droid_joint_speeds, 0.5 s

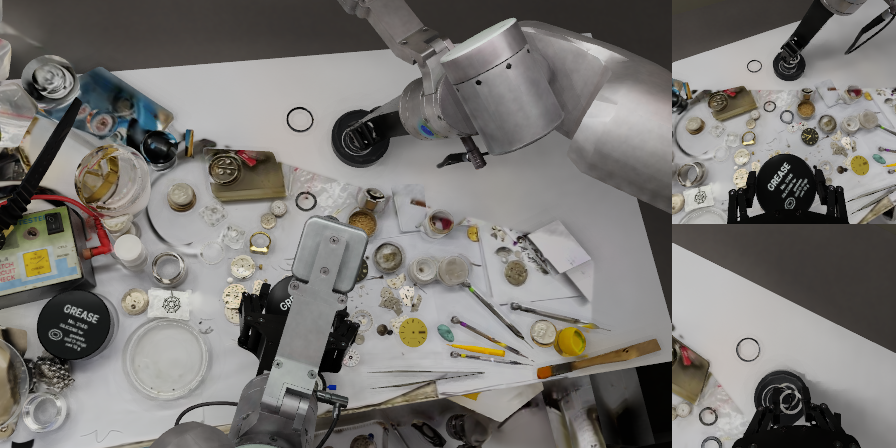R joints 66 21 -81 -59 103 49 -34, 588 -130 35, 37 10 -92, 25 -97 0, 23. L joints -35 36 59 -113 -81 51 43, 421 18 86, 52 -38 -77, -59 -80 0, 64. Camera 351 90 702, 21 -21 -96, -37 -92 12

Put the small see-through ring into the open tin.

[0.00, 0.00, 0.00, 0.01, 0.00, 0.01, 0.00, 0.53, 0.00, 0.00, 0.00, 0.00, 0.00, 0.00, 0.00, 0.67]
